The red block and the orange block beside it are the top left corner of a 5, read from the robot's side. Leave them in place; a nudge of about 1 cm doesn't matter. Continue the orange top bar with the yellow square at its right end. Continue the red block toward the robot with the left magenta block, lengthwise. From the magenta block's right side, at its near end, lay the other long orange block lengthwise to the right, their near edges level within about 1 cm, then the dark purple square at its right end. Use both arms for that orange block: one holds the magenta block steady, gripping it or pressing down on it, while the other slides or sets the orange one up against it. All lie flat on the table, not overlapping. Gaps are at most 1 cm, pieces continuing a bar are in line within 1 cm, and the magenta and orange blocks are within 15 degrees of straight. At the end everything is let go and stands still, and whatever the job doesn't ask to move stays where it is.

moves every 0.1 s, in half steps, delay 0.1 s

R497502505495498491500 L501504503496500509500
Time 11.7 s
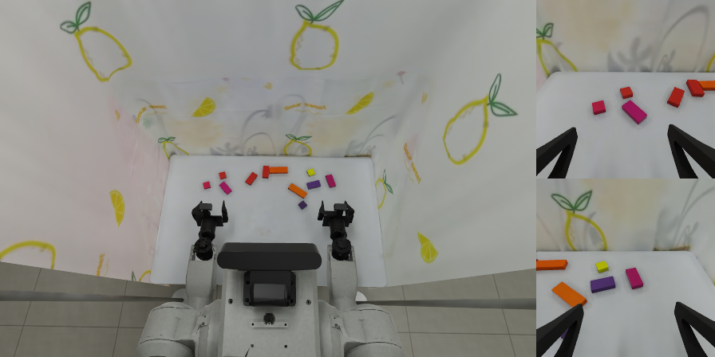C567 R563787345502535594600499498089e554777186 L439787344500535594600500500089e442776185

R491502514492496485500 L504506506491502518500
R489500523488494474500 L506508512489504528500
R489496532486494469500 L503504517488504534500
R488494534485492466500 L502504519486504538500
R490496535485492466500 L505506518485504537500
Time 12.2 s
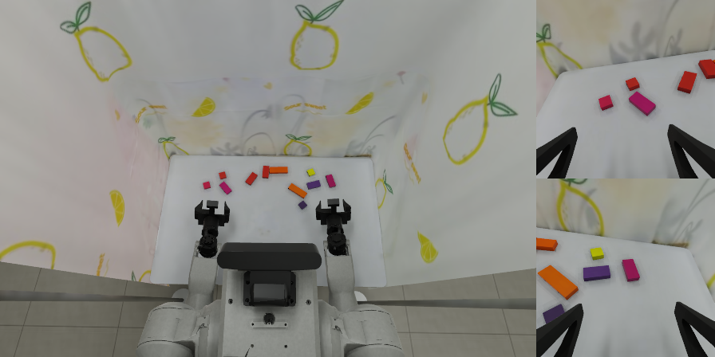C567 R562790347508546589598481501089e560779191 L440790345493543590598521497089e437777188

R491498533485490466500 L504506520485504537500
R491498533483490465500 L502506519487504536500
R491496533483490465500 L501506521486504538500
R492496536485490466500 L501508521485504537500
R492496536484488468500e448520553 L502506523485506537500e475510552
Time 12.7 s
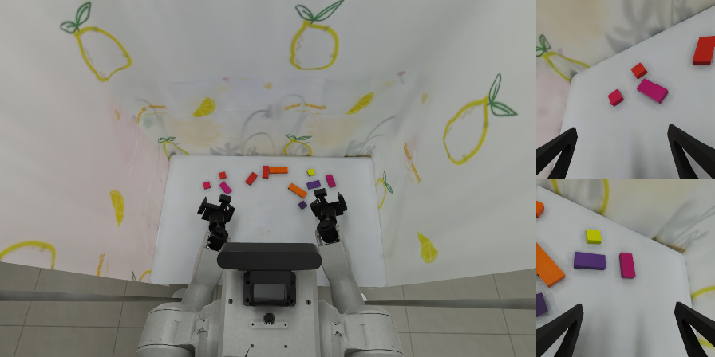C567 R560793353517557580588455514089e571782204 L441793348480552583586550489089e427780198

R493498534482488467500e389524542 L500504524485506537500e551518533
R487504532478490467500e353526543 L504508520484506534500
R466516530472488467500e372520554 L512514517480506533500e615520519
R468520534469486463500e411516566 L513518519478508536500e588516529
R475510543469484459500e449512580 L511518523477510540500e559514539
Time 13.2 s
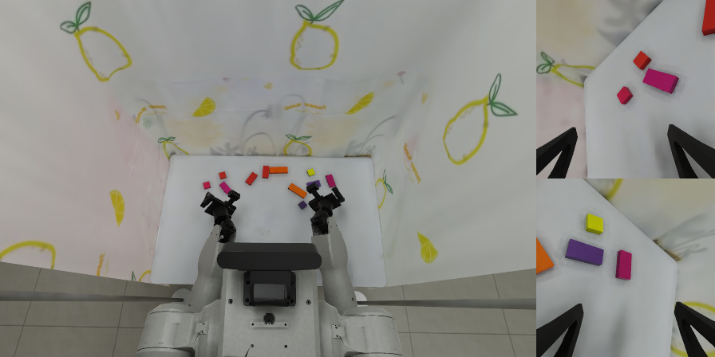C567 R559795358524562574574438528089e563785213 L441795351470555578567570476089e434783205

R477508544468480460500e490510586 L509512527477512540500e525512550
R473508543468478465500e514506587 L507510528477512540500
R479504543473478469500e523502582 L509508528479514534500
R491500542480478473500 L500506529481514531500e484506548
R498502537480478477500 L493506528481516531500e506506538
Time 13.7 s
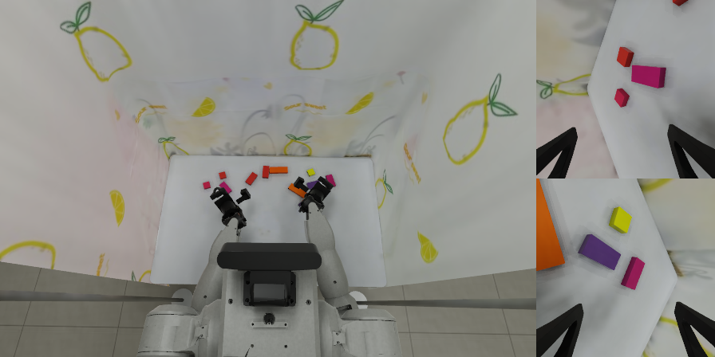C567 R553799366531572562549432555089e560786229 L444799356461559570539580454089e436785215

R497506534477476478500e497498554 L504510524479518525500
R494506535478474481489e475498548 L516516523474522521500
R484506534478476485489 L503508526477522525500e512504535
R469510532476472491482 L490502531478522523500e518504533
R482504538477472489488 L504508524477522516500
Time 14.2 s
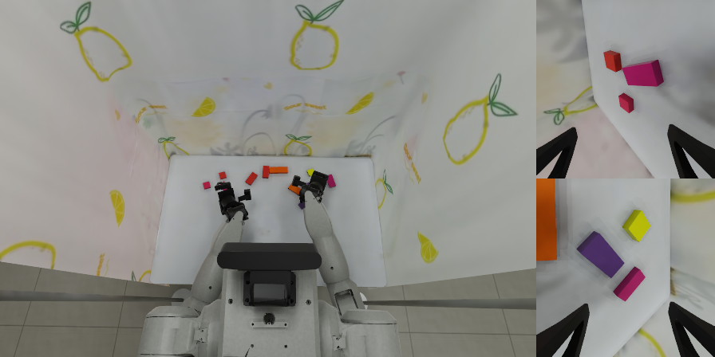C567 R552804372531580552524440577075e563785242 L443803361458563565510574434089e433786224

R496502540478472490481e517488561 L518514522474526512500
R503502541479470488488e517486561 L496506527477526516500
R493504539477470491494 L489500519486514511500
R493506539477470491500 L492494512496504505500
R494504541479470492500
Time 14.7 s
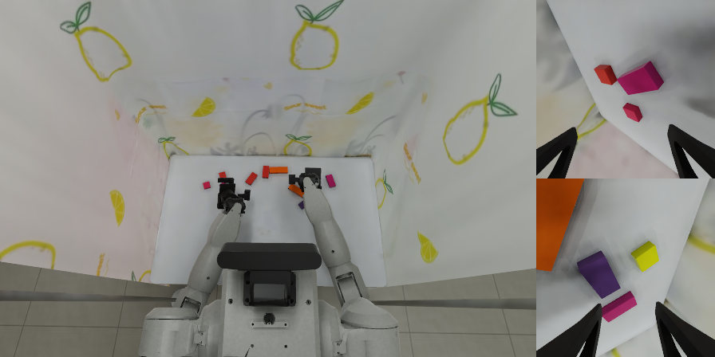C567 R549808380525588542498458591052e566783255 L443805366462570561490562422089e430785232

R496502540479470492500 L505500498
R497502539479472492500 L504500497
R499500535483476494500
R500498529487480494500
R500496518493488497500
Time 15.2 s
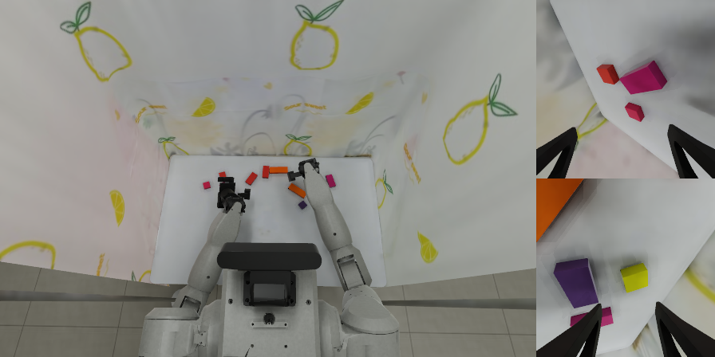C567 R547811388520593531474474593052e568778268 L444804366463570560490562422089e430785233

R500498513495490497500
R498498513493490497500
R500502513491488496500
R499496517493488497500
R499496520493488497500
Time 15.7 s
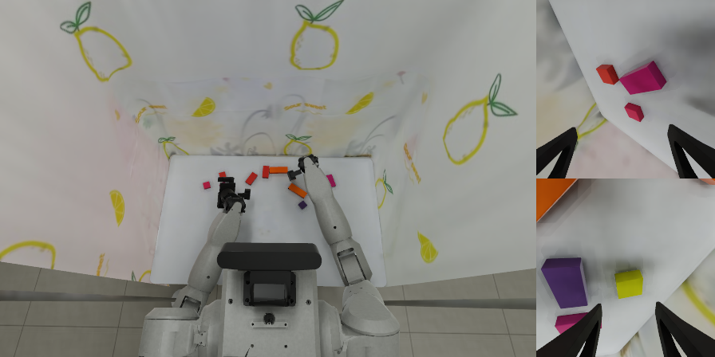C567 R546812390519595527465481592052e568776273 L444804366463570560490562422089e430785233

R500496513495490496500
R501494507
R501492503
R501494503
R502494501
R502496501
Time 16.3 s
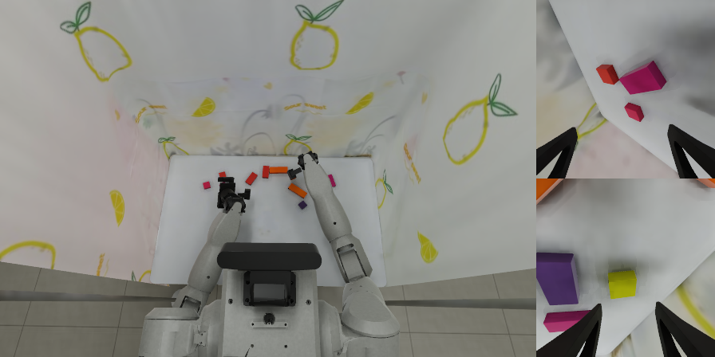C567 R546813392519595525460484590052e569775276 L444804366463570560490562422089e430785233

R501496503
hold
hold
hold
hold
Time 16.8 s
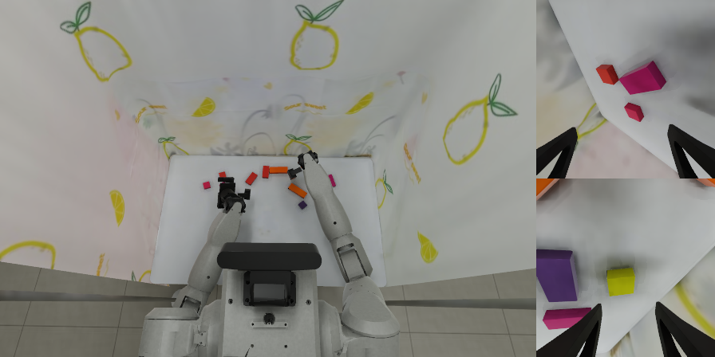C567 R546812393519595525459484590052e568774277 L444804366462570560490561422089e429785233

hold
R499520497485502495500 L500502504496506503500
R500540496472504489500 L501504507491510505500
R496540503477504491500 L498504513487514505500
R481528507489502499500 L494502517487514505500
R479520503 L492496521488516506500
R485516499 L493496519486518507500
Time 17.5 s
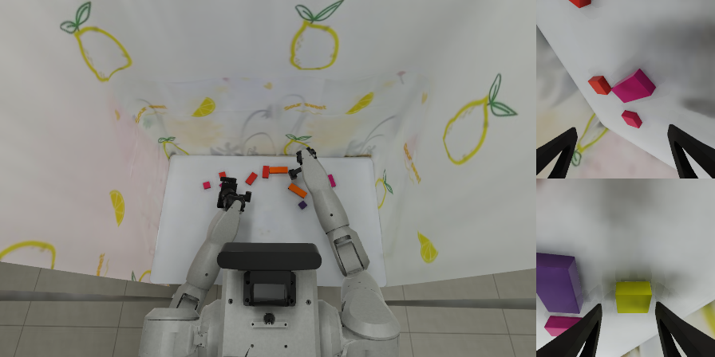C567 R549820392526596510462501592052e566772283 L445807367466575556480553417089e427785236

R487508500501498503460 L492500516483518507500
R485504499501498503460 L495500520484520506500
R485502499500500500462 L495498520484520506492
R487502500500500500473 L491498518484518506492
R485502499501500503473e505498503 L491498518484518506487
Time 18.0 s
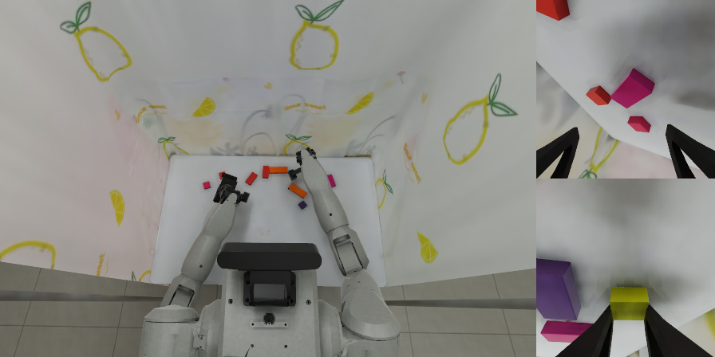C567 R549821392526596510461501592029e566772283 L444808369471582549463538415083e421783243

R486504498501500503473e505498503 L493500519485520504492
R482488500499506502490 L493498519485520504487
R487470505500514500490 L492498516484520506492
R469470510500524500490 L492498516484518506500
R441474516502528501490 L491498518484518506500
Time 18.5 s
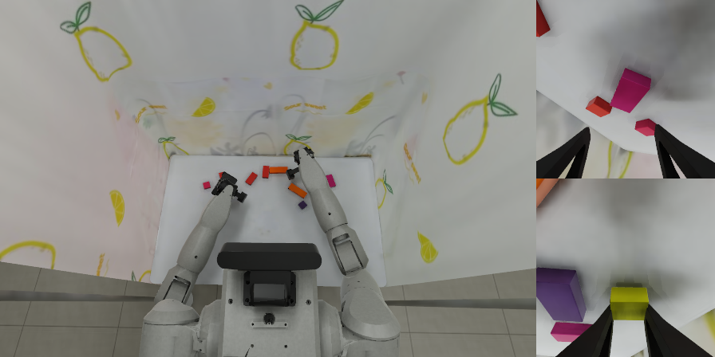C567 R547819391527596507468502595029e564771284 L444810372476588541447523418063e417781250

R430484517504530502490 L491498518485518504500
R434492513501526503490 L492496516487518505500
R455498507499518502490 L493496514491512505500
R464500505499514502490 L494496513492510503500
R471500506502514501490 L495498511492512503500
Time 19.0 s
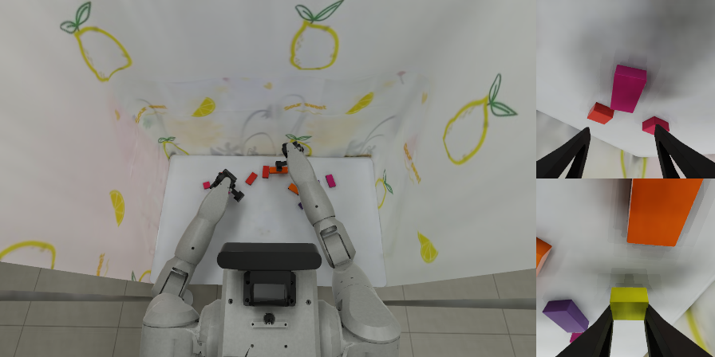C567 R535818394527596502489501599029e553768290 L443811374477592533436511424063e415779257

R471500506502512501490 L495498511492512503500
R475498506500508500490 L495496511495508502500
R478500505 L496496509495506502500
R480500504502504501490e499492511 L496498509494508504500
R480502504e500494509 L496498509492510503500
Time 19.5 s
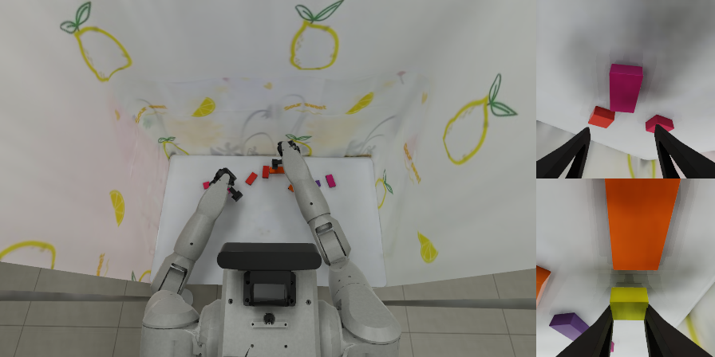C567 R531819394528596499497502600029e549767292 L442811375478593528429505430063e413777260

R483502503502504501490 L495496511492508503500e482486524
R493502506 L495494511496506503500e479486521
R496498505 L492492512
R491496505 L495494506
R494494504 L496496505
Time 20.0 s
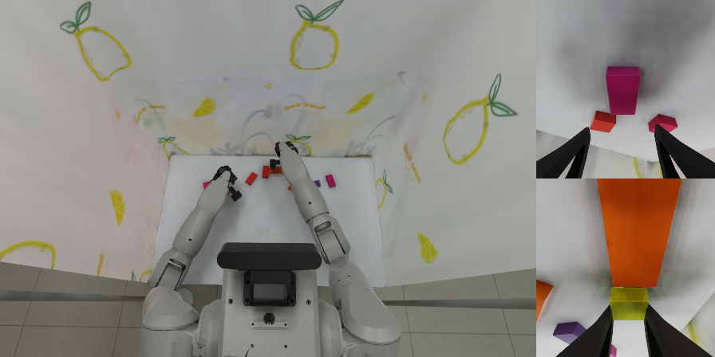C567 R529820394528596499499502600029e549766293 L442812375477594525425500434063e411776263

R494494504 L497496505
R494494504 L498496504
R494496504 L498496504
R494496504 L499498502
R496496503
hold
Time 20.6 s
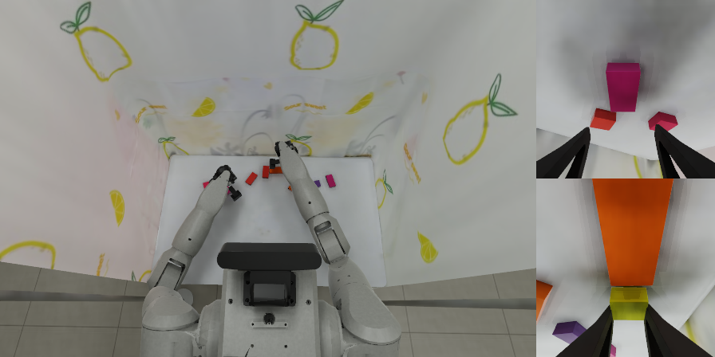C567 R528820395528596499500501600029e549766293 L442811376477594525425500434063e411775264

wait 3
R498502499
R496504500498502499490
R494504499
R493504501
R494504499
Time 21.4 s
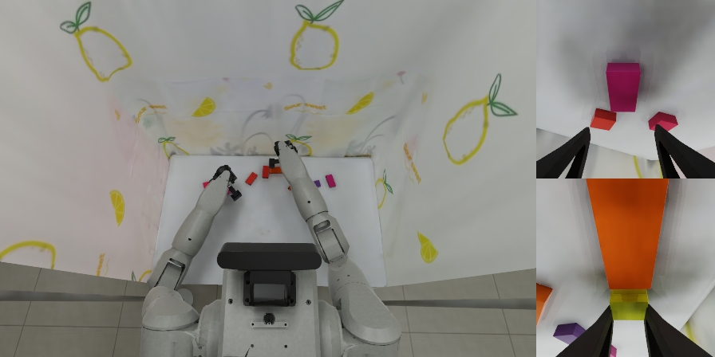C567 R527820395527596498501501600029e548766293 L442811376477594525425500434063e411775264

R494504499
R494504499
R494506499e509498504
R496504500e511498505
R506500501
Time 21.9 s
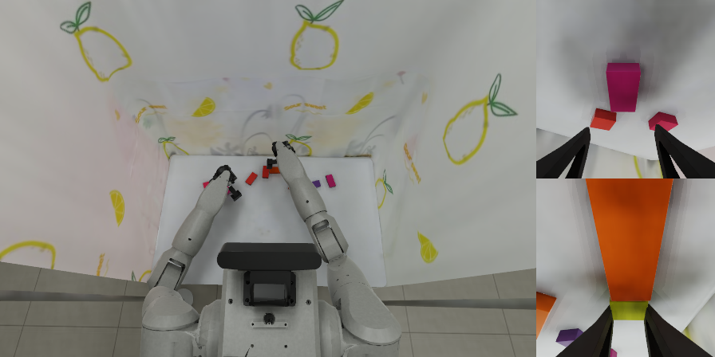C567 R524821394527596499500502600029e547765294 L442811376477594525425500434063e411775264

R519500502501502498517
R519502502501502498517
R519502502501502498515
R515504501
R509502500
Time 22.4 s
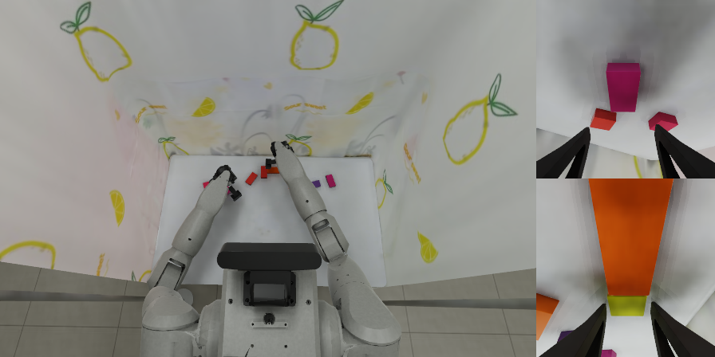C567 R524820395527596499500501600043e548765294 L442811376477594525425500434063e411775264

hold
hold
R498480495502502505500
R496460489502506510500
R498456481507512519500
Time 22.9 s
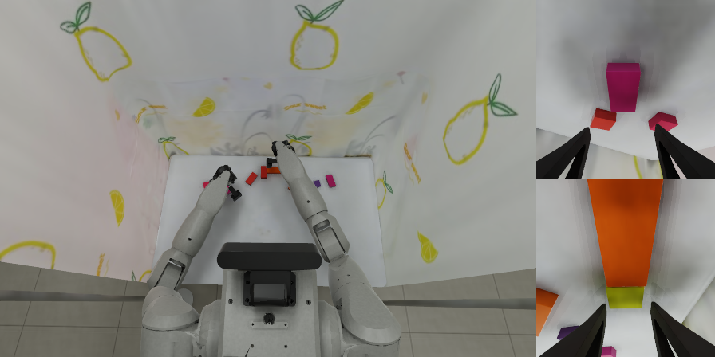C567 R524817395525597500501500600043e549766293 L442811376477594525425500434063e411775264

R499468473508516526500
R504486460506518529500
R506496454506518529500
R505500456508518530500e533534440
R502500459508518530500e533532440
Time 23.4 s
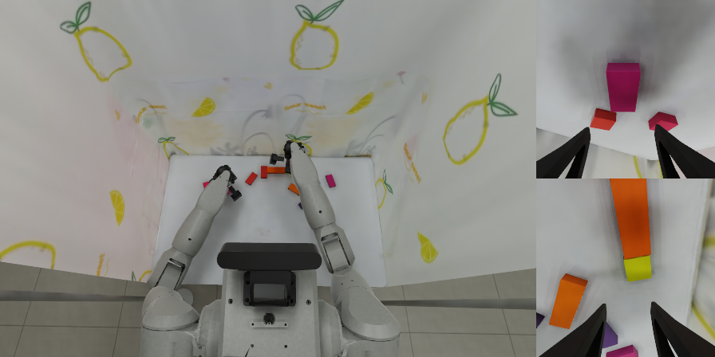C567 R524809389502600506517494598043e554772284 L442811376477594525425500434063e411775264

R511500463508520530500
R511502463509520528500
R502506459508518530500
R494508457507516532500
R489508457507516532500e492526428
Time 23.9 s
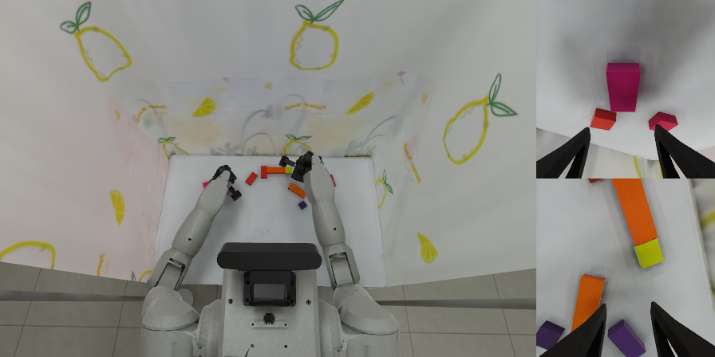C567 R529808382479596516536492593043e558779269 L442811376477594525425500434063e411775264

R485506457509518533500e486524427
R488506459508516530500
R493510463505514527500
R485510471505510522500
R480506477504508520500
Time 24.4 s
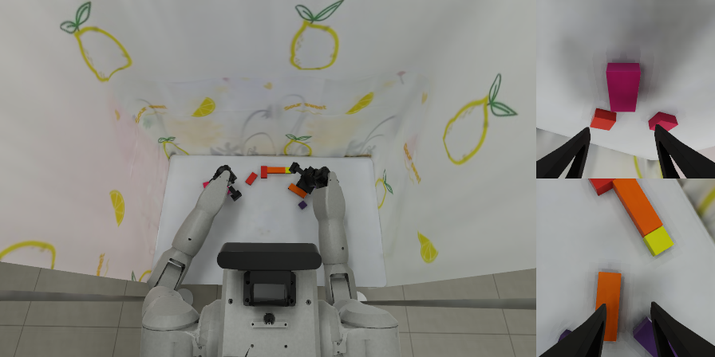C567 R531809374461588528551496586043e555784254 L442811376477594525425500434063e411775264

R480506482503506517500e487506467
R484506483503506517500e492506470
R495508482502506514500
R500510482503508512500
R492506489502504510500
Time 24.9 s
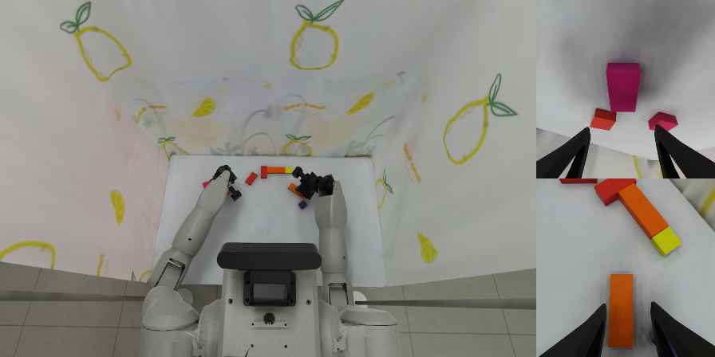C567 R530810371452581534557499582043e552785246 L442811376477594525425500434063e411775264

R479502492499500506500
R479498497
R485498499
R485498499
R485496499
